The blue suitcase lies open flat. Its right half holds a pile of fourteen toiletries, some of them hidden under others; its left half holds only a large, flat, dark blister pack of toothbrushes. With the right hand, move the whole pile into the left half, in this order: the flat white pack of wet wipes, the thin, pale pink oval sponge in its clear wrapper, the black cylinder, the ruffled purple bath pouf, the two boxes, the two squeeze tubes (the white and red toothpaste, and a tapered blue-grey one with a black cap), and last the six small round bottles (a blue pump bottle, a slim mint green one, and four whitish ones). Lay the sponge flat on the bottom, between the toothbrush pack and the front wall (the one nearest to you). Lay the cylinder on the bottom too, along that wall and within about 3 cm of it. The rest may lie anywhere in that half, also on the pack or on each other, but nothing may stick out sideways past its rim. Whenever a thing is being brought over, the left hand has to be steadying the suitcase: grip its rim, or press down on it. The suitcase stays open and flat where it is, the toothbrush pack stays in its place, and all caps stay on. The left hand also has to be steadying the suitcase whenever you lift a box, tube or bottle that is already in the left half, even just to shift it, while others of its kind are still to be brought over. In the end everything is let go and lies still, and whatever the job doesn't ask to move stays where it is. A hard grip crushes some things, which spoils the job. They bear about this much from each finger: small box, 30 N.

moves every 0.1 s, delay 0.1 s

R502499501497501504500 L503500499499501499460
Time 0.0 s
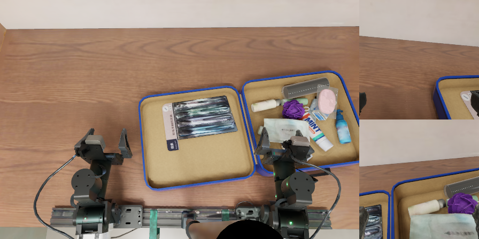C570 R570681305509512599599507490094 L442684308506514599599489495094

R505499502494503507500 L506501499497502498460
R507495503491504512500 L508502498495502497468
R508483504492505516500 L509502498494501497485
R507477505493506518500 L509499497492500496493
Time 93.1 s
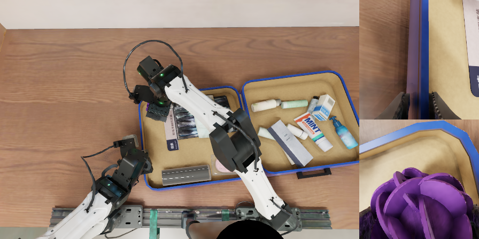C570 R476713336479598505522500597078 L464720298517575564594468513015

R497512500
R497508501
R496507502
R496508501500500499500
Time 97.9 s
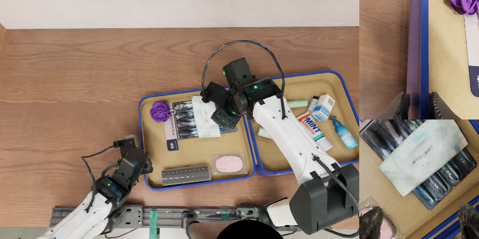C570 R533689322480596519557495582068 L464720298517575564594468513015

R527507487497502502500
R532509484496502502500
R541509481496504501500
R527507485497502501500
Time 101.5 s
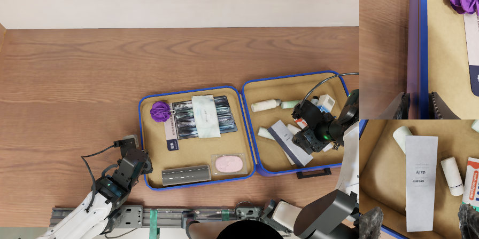C570 R589690305484596521579500561068 L464720298517575564594469512015

hold
hold
hold
hold
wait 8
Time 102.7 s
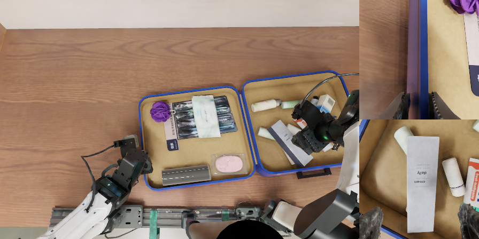C570 R589691304483596521579501561068 L464720298517575564594469512015

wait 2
R500511498497501501500
R499521496495501502500
R499534494493501503500
R500539494493501503500
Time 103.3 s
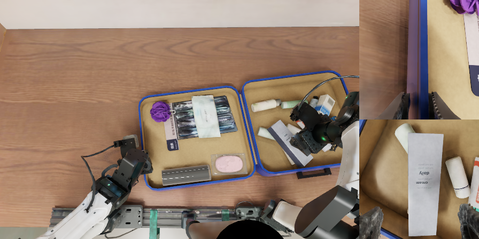C570 R588696304481597518579504561068 L464720298517575564594469512015

R500531495494501502500
R501527496496501501500
R502523499
R502521498
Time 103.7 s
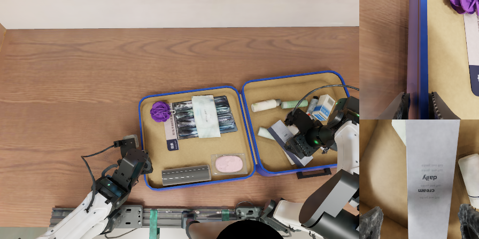C570 R588707303479597515579508561068 L464720298517575564594469512015

R502518498
R502516499
R502514499
R502510499
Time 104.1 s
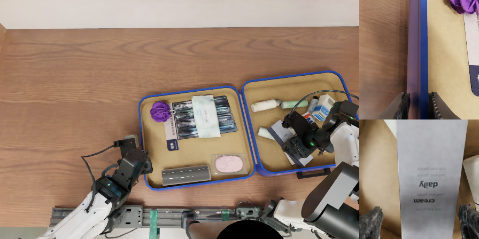C570 R588712303479597514579509561068 L464720298517575564594469512015

R502508499499501499500
R502509500
R502509499
R503509500499501498500
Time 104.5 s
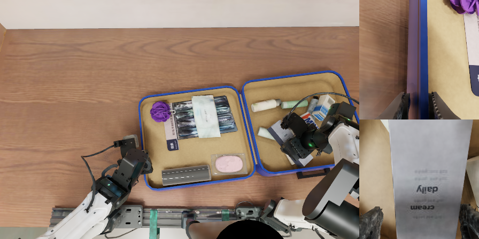C570 R588714303479597515579508561068 L464720298517575564594469512015

R503509501
R503507500
R501505499
R501503499
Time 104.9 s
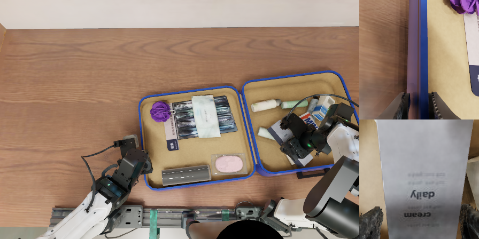C570 R589716304480597515579507560068 L464720298517575564594469512015

R502503499
R502502499499501499494
R501502499499501499494
R501502499499501499489
R501501500500500499489
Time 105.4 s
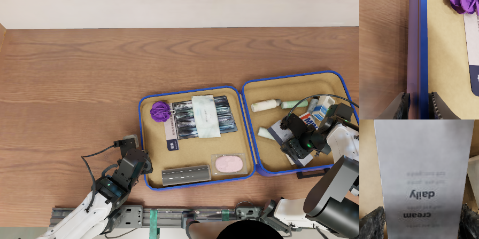C570 R589717304481597515580507560058 L464720298517575564594469512015

R501501500500500499489
R500500500500500500489
R500500500500500500489
R500500500500500500489
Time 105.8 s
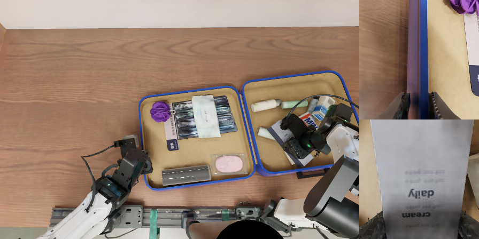C570 R589717303481597515580507560048 L464720298517575564594469512015

R500500500500500500494
R500500500500500500494
R500500500500500500494
R500500500500500500504
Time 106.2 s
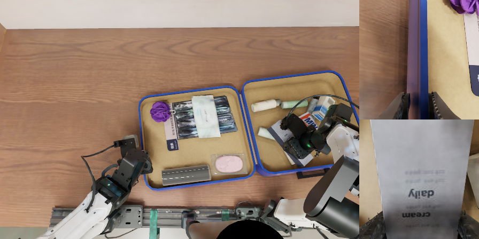C570 R589717303481597515580507560048 L464720298517575564594469512015

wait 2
R502493504502500499500
R504486507503500498500
R507473510505500497500
R510460515507500496500
R501446519509497495500
R491438520511493495500
R477450512508490496500
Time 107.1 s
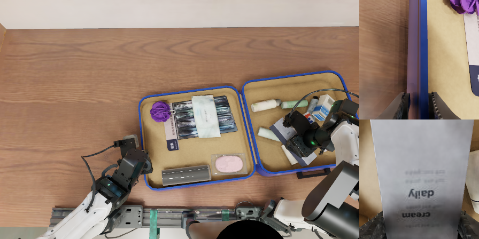C570 R588707304481597514579507561048 L464720298517575564594469512015

R468465505506488497500
R463476498502488499500
R473481498502492499500
R472485498503492499500
